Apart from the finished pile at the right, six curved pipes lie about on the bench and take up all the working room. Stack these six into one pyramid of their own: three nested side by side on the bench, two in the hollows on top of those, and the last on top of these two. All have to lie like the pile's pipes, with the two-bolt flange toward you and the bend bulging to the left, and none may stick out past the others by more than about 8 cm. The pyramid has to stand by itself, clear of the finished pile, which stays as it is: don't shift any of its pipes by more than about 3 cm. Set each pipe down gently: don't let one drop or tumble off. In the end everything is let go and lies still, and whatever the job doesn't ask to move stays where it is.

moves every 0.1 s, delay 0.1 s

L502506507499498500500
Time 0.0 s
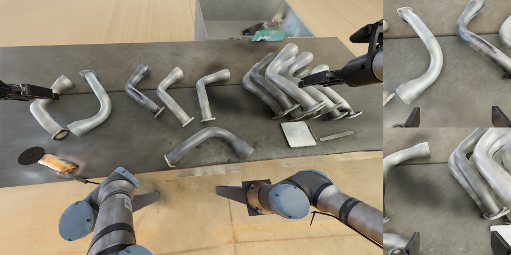C565 R606583329499587549600499504088 L382586314496588547600502506088

L504511513498496500500
L509525529495491499500
L513536542492487498500
L517548556490483497500
L521556566488481496500
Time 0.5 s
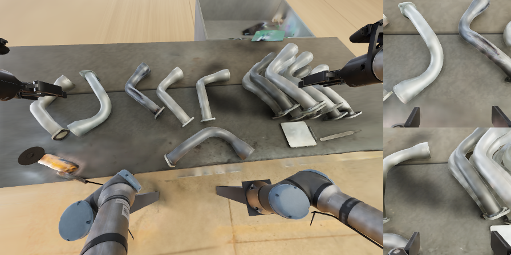C565 R606583329499587549600499504088 L384591319494590543599501512088

L523561572487479495500
L525564576487478495500
L526564577487477495500
L526565578487477494500
L527566578488477493500
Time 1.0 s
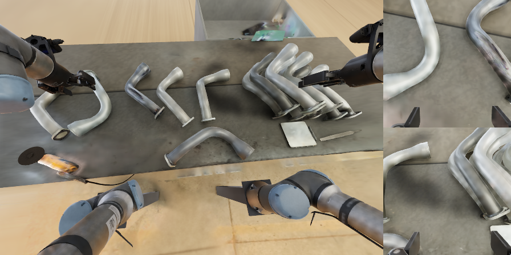C565 R606583329499587549600499504088 L390609341491595529594499533088

L526566578488477493500
L526567578488477492500
L526567578489476491500
L526567578489476490500
L526567577489476490500
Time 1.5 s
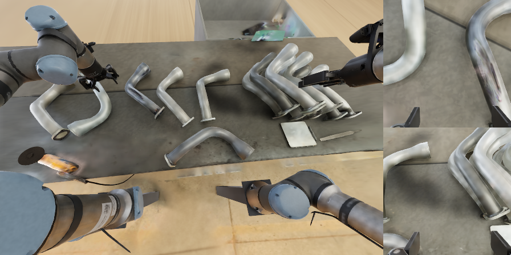C565 R606583329499587549600499504088 L398628364493599515583497555088

L525570571491478490500
L523572566492480491500
L518567549494485493500
L513561535496490495500
L508544521498494497500
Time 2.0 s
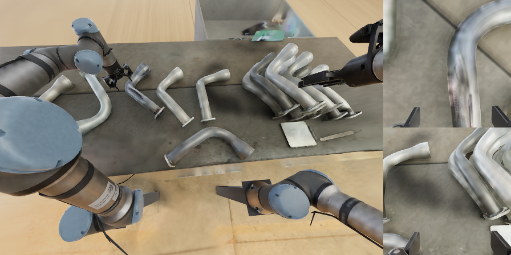C565 R606583329499587549600499504088 L405649384501600505569496573088

L505529512499497498500
L503516506
L502508503
L501504502
L501503501
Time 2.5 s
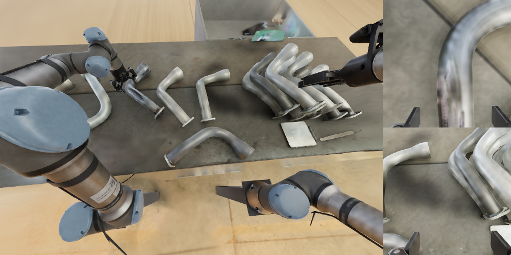C565 R606583329499587549600499504088 L406657388503600504566495575088

L501502501
hold
hold
hold
hold
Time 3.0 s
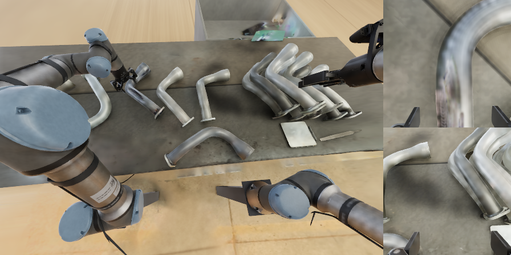C565 R606583329499587549600499504088 L406658388503600503566495575088

hold
L500507500
L500516501
L500532502
L500545502
L500547501
L501545501
L501533500499500500460
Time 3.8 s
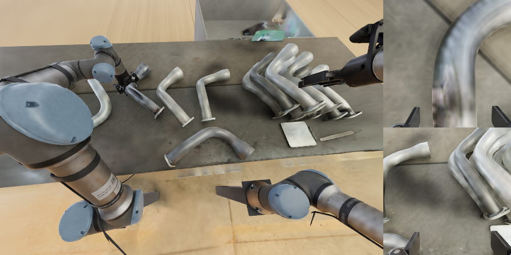C565 R606583329499587549600499504088 L406667389503600504566495575088

L501523499499500500460
L500514499499500500460
L500508499
L500504499500500500460
L500503499500500500460
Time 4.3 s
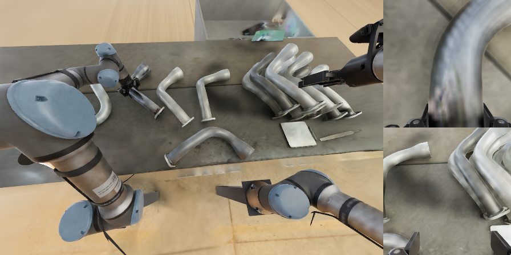C565 R606583329499587549600499504088 L406673389503600503566496575059

L500502499500500500460
L500502499500500500460
L500502499500500500460
L500502499
L500502499
L501502499
L501502499
L501502499
L501502499
L501500499
L501497499
L501493499
L501489499
L502475497500501500490
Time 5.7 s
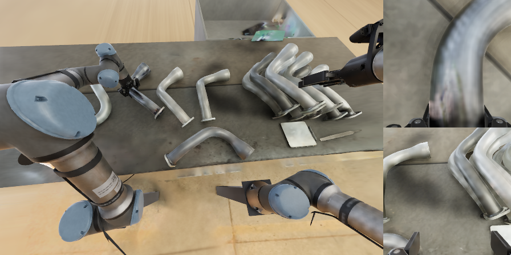C565 R606583329499587549600499504088 L407673389503600503566496575059

L503462496500503500490
L508460488501509500490
L514463479501516501490
L517473474500519501490
L519482471500520501490
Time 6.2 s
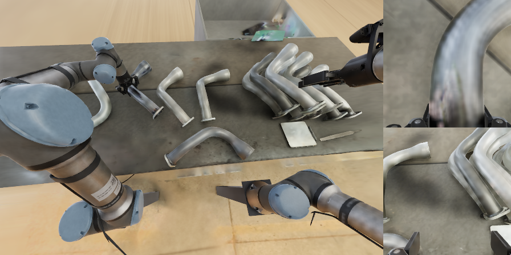C565 R606583329499587549600499504088 L408666386503600502570496571059

L515488478500516501490
L510492485501511500490
L506494492501506500490
L503495496501503500490
L501495499
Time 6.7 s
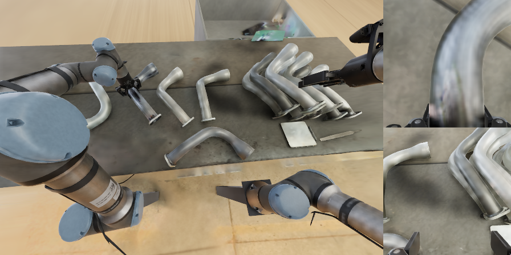C565 R606583329499587549600499504088 L412663380503600501580497560059

L501495500
L500496501
L500497501
L500498501
hold
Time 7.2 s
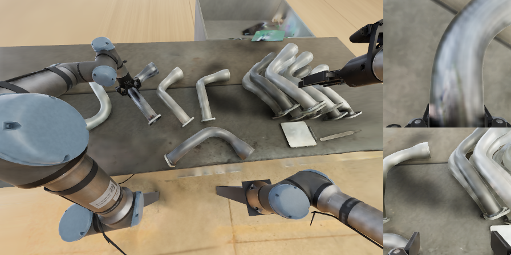C565 R606583329499587549600499504088 L413662380503600502581497559059

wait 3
L500508501500500499490
L500515501500500498490
L500526501501500497490
L499537500500500496490
L499537499500500497490
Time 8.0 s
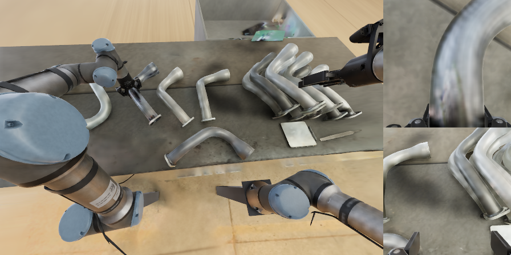C565 R606583329499587549600499504088 L413664380504600503581495559059

L499533499
L499525499
L499517499
L499510499500500500514
L499506499500500500514
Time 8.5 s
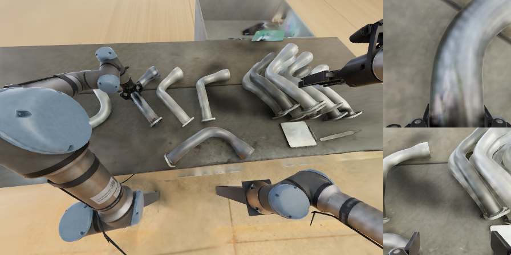C565 R606583329499587549600499504088 L413672380506600503581493559059

L499504499500500500514
L499503499500500500514
L499502499500500500514
L500502498
L500501498
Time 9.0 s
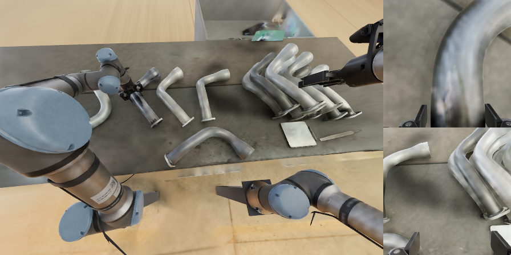C565 R606583329499587549600499504088 L413673380506600504581493559073

hold
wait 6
L500490500
L499480500
L507465500
L515452500
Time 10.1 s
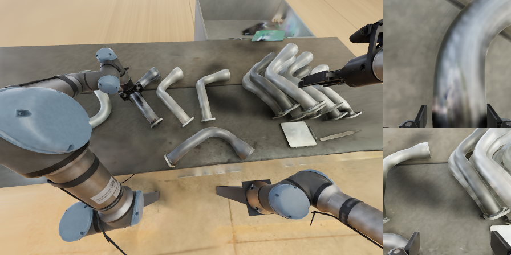C565 R606583329499587549600499504088 L413672380506600503581493559073

L538449500500499501505
L560448500500498501505
L579449501500498501510
L592450501500498501510
L597452501500498501510
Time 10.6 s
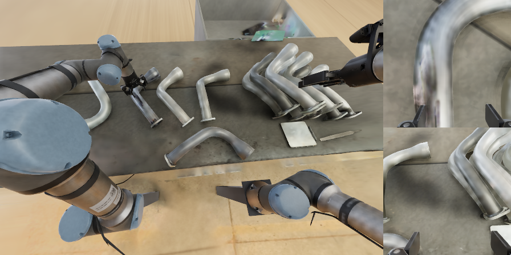C565 R606583329499587549600499504088 L425658380505600503580494560077

L599455500500498502508
L587467500500498501507
L574479499499498501505
L552503499
L533523500
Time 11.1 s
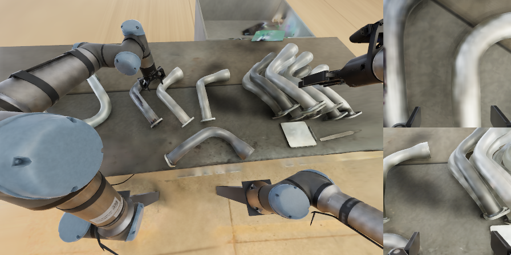C565 R606583329499587549600499504088 L452646380504600503579495562086

L519536500
L511543501
L506536500
L503525500
L502515500
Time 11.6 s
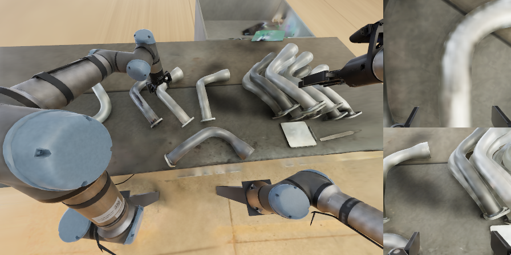C565 R606583329499587549600499504088 L458655380504600502578496562088

L501508500
L501504500
L501502500
hold
hold
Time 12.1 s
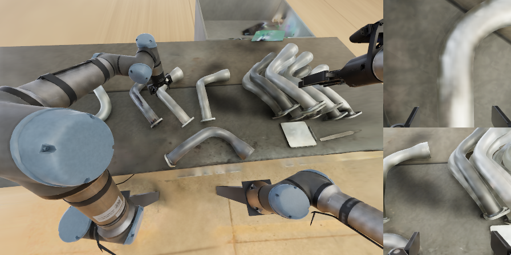C565 R606583329499587549600499504088 L458658380504600502578496562088

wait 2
L500507501
L500515501501500500500
L501530502
L501543502501501501500
L502545502
L501543502
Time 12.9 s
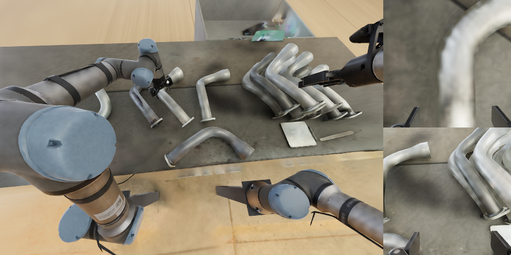C565 R606583329499587549600499504088 L459664380504600503578496562088

L501531501501500500460
L501521501500500500460
L500512500500500500460
L500506500
L500503500500500500460
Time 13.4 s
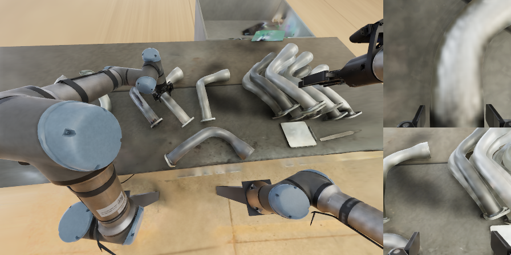C565 R606583329499587549600499504088 L459673381503600503579496562069

L500502500500500500460
L500502500500500500460
L500502500500500500460
L500501500500500500460
hold
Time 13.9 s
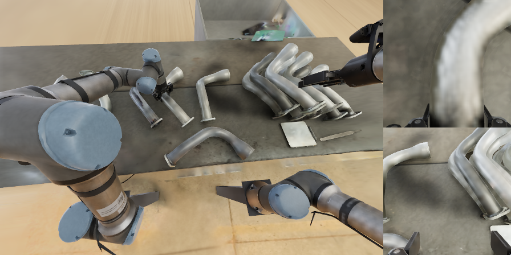C565 R606583329499587549600499504088 L459673381503600503578496562059

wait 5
L500499500
L500497500
L500494500
L500492500
L500482500
L499472501
L491464502501502500490
L484458505501504500490
L468465507501507500490
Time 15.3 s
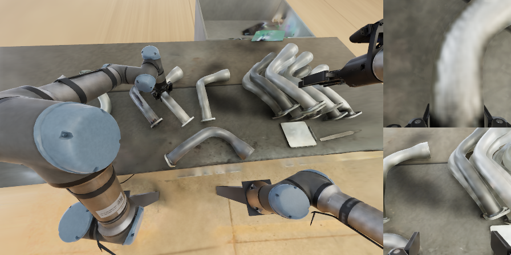C565 R606583329499587549600499504088 L459670380503600502579497561059

L454473508501509500490
L452481508501510500490
L454487508501509500490
L466491506501507500490
L478493504501504500490
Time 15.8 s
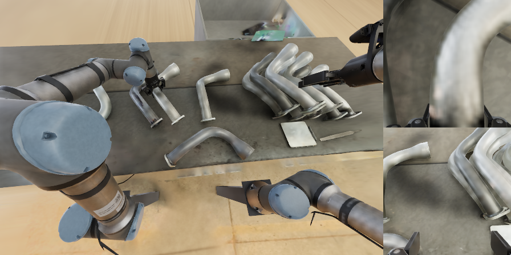C565 R606583329499587549600499504088 L447663382503600501584497555059

L487493503
L494494502
L497494502
L498494502
L499494502
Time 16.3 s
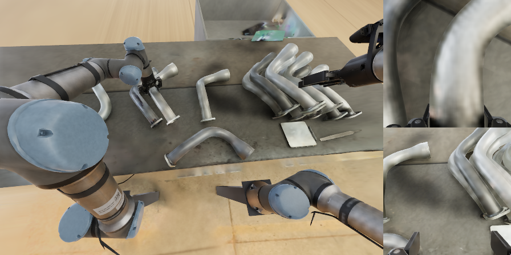C565 R606583329499587549600499504088 L443663382503600502585497552059

L499495501
L500497501
L500498501
hold
hold
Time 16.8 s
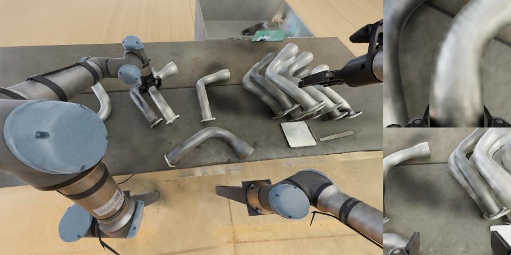C565 R606583329499587549600499504088 L443662383503600502585496552059

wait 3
L500509500
L500516500500500499490
L500527500
L500538499500500498490
L500537499
L500533499
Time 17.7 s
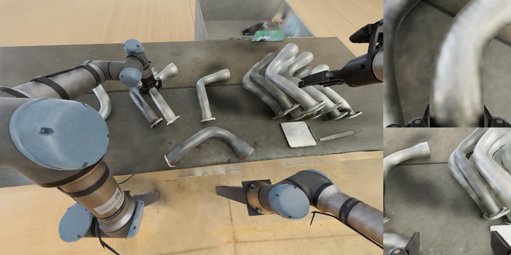C565 R606583329499587549600499504088 L443666383504600503585495552059

L500524499
L500517499
L500510499500501500514
L500506499500501500514
L500504499500500500514
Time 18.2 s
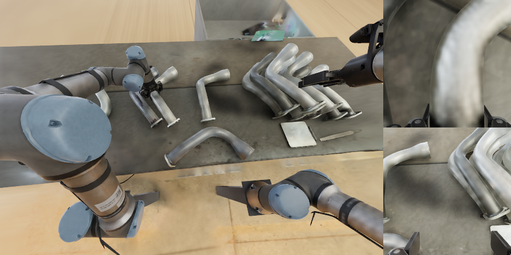C565 R606583329499587549600499504088 L443672383505600503585494552059

L500503499500500500514
L500502499500500500514
L500503498
L500502498
L500502499
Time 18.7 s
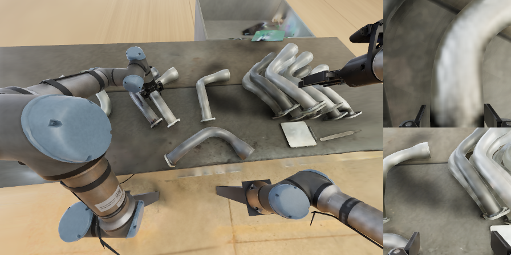C565 R606583329499587549600499504088 L443673383505600504585494552073

L500501499
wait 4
L499489500
L499477500
L499461500500500500506
L500447501500500500506
L517446505500503500514
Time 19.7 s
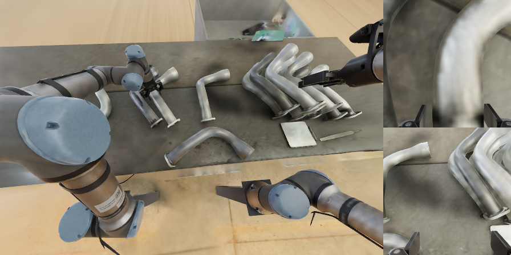C565 R606583329499587549600499504088 L443670382505600503585495552073

L534449508500506500514
L561458514501511500512
L583467519501514500510
L598476522500517500500
L608483524500518500500
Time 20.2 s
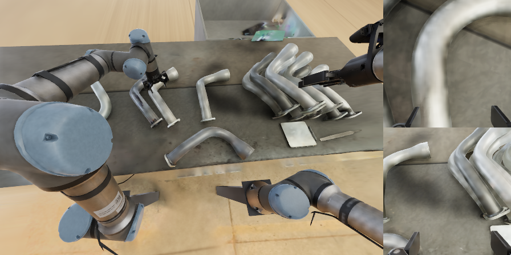C565 R606583329499587549600499504088 L455656385505600502589495545087

L613486525500519501500
L616488525500520501500
L617489525500520501500
L617490524500520500500
L609497522500519500500
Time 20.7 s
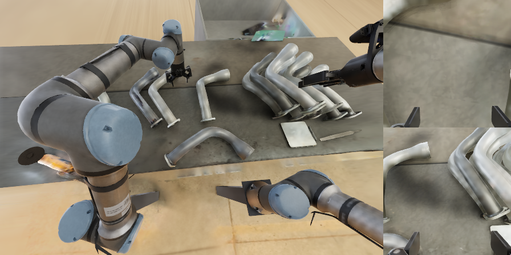C565 R606583329499587549600499504088 L488652393504600501596496527088

L600504520500517500500
L576517515500513500500
L555528510500509500500
L534525506500506500500
L519519503500503500500
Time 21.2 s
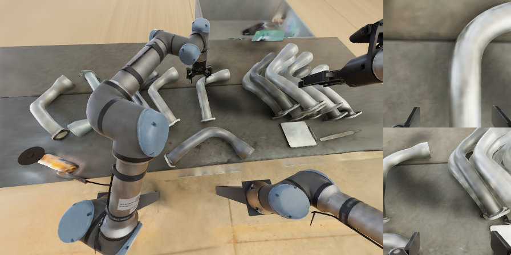C565 R606583329499587549600499504088 L515654399504600500599496512088

L510511502
L506505501
L503502501
L502501501
hold
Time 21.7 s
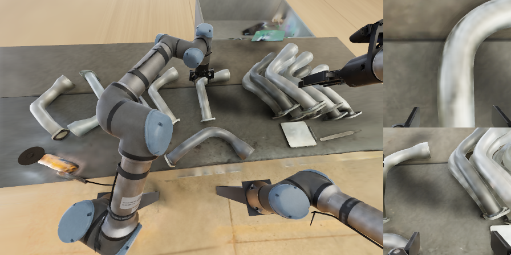C565 R606583329499587549600499504088 L518658399504600500599496510088

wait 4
L500507499
L501516499
L502531499
L503544499501500500500
L503546499
L502544499
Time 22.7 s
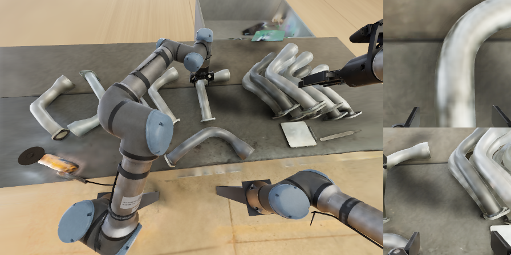C565 R606583329499587549600499504088 L519664399504600501599496510088

L501532499500500500460
L500522499500500500460
L500513499500500500460
L500507499
L500504499499500500460
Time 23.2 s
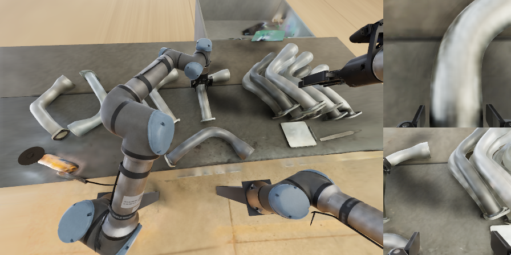C565 R606583329499587549600499504088 L520673399505600501599495509069

L500503499499500500460
L500503499499500500460
L500502499499500500460
L500502499499500500460
L500502499
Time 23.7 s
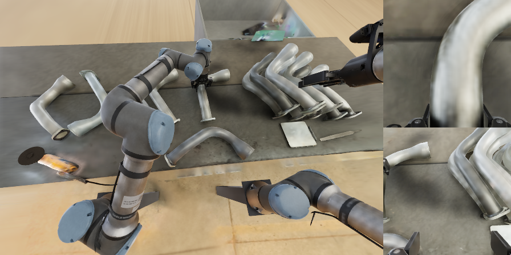C565 R606583329499587549600499504088 L520673399504600501599496509059

L500502499
L500502499
L500502499
L500502499
L500502499
L500500499
L500497499
L500494499
L500490499
L498478498
L496466499
L484462496501496500490
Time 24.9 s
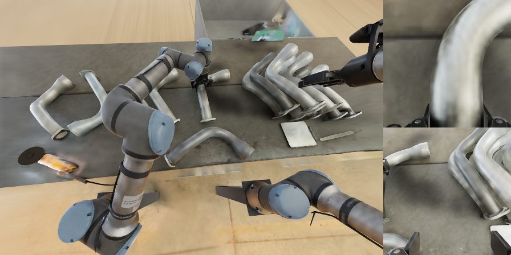C565 R606583329499587549600499504088 L520672398504600499599496509059

L472459493502494500490
L449467486502488500490
L431478478501484500490
L415484473501481500490
L404489469501479500490
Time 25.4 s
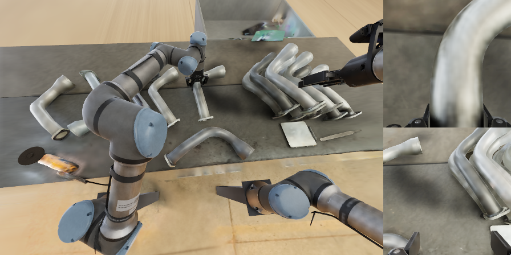C565 R606583329499587549600499504088 L509664395504600500598496517059

L403491468501478500490
L404493469501479500490
L419493473501482500490
L433494478501485500490
L455494485501490500490
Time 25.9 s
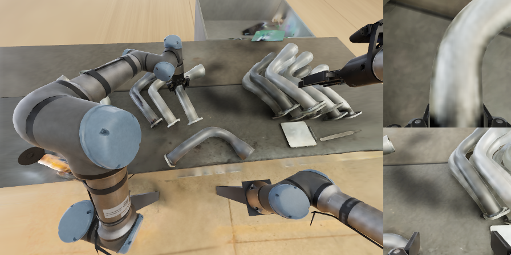C565 R606583329499587549600499504088 L479663385503600501592497539059

L472494492501493500490
L485494496501496500490
L493494499
L496494501
L498494501
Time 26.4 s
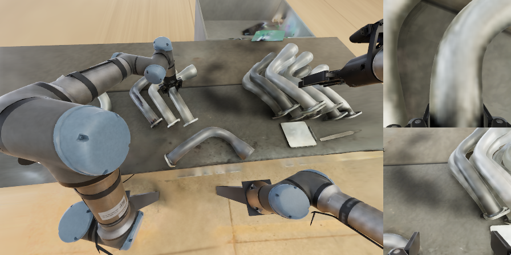C565 R606583329499587549600499504088 L473663383503600501590497544059

L499495502
L499496501
L500498501
hold
hold
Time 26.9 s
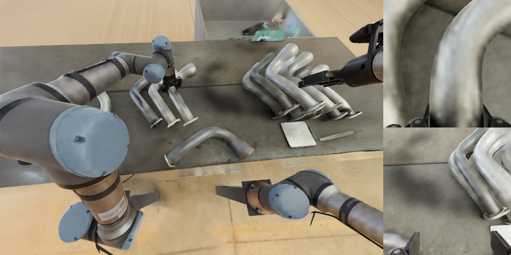C565 R606583329499587549600499504088 L472661383503600502589497545059

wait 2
L501508500500501498490
L501515501500501497490
L501527501500501496490
L500537501500500496490
L500537500500500497490
L500533500
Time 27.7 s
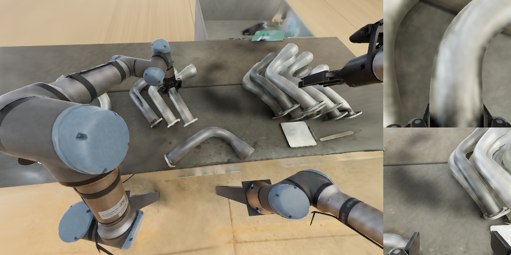C565 R606583329499587549600499504088 L473666384506600502590494544059

L500524499
L500517499
L500510499499500499514
L500506499499500500514
L500504499499500500514
